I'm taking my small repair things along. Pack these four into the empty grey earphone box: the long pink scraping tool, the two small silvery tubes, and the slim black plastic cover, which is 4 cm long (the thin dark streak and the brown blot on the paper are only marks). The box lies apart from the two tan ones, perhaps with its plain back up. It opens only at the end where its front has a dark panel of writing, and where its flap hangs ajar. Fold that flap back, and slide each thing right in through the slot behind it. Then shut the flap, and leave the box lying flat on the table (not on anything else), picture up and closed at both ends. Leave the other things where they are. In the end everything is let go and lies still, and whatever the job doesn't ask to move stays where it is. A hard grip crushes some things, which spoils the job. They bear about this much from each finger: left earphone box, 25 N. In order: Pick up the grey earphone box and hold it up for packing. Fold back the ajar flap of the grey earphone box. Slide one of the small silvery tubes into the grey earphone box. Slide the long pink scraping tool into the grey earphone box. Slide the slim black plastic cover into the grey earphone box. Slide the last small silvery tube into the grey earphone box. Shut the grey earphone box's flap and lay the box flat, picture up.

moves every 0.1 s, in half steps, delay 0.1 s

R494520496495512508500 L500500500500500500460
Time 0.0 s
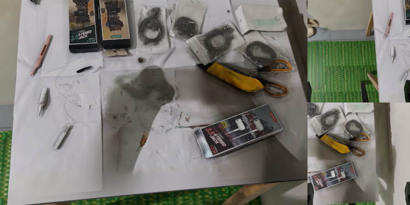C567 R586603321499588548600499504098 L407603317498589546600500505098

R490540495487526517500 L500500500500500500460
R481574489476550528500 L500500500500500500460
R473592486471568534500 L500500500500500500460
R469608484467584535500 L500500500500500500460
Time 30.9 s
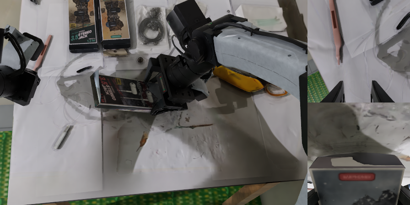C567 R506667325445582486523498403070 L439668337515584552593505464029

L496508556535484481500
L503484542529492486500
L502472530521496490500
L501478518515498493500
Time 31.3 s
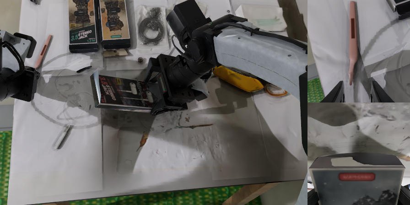C567 R506667325445582486523498403070 L437673344515576563597502475029

L501488508510498495500
L500490506508500495500
L500494502
L500494500
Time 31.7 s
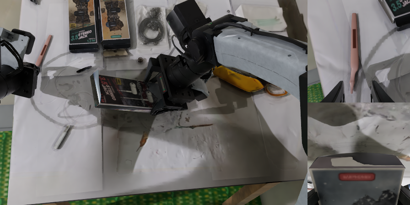C567 R506667325445582486523498403070 L437671346516573567597501475029

L500496498
L500496498
L500496500
L500494500
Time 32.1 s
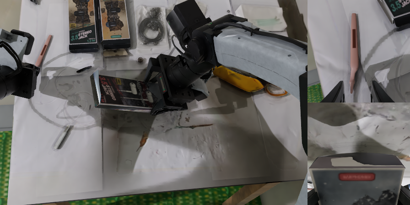C567 R506667325445582486523498403070 L437671345517572567597500475029

L500496500
hold
hold
hold
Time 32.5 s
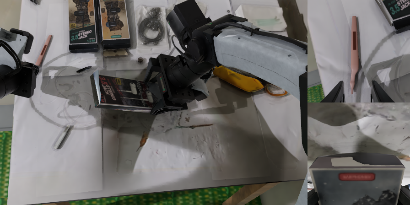C567 R506667325445582486523498403070 L437670346517572568597500475029

hold
L501508510
L502514522
L503520534
L505520544500498500500
L506514550
L506510552
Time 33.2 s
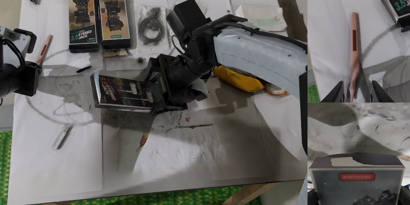C567 R506667325445582486523498403070 L437674348517573566597500475029

L503512540
L502514528
L501514518
L501514516
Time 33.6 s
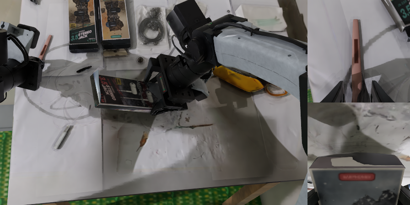C567 R506667325445582486523498403070 L438676352517573567597500475029

L501516514
L501516512
L501516510
L501516508
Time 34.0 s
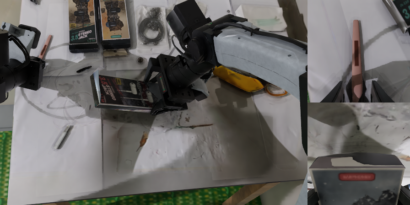C567 R506667325445582486523498403070 L438677353517572567597500475029

L500516506
L500518506
L500516504
L500516502
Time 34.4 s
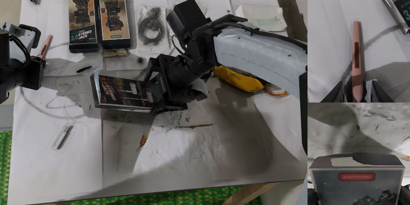C567 R506667325445582486523498403070 L438677354517571568597500475029

L500514502
L500514502
L500512502
L500508500
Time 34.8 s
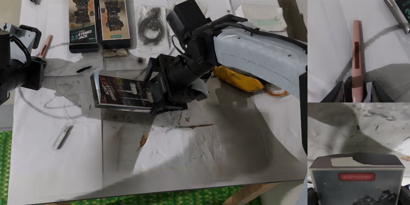C567 R506667325445582486523498403070 L438678354517571568597500476029

L498508498
L498508498
L500508496
L500508496
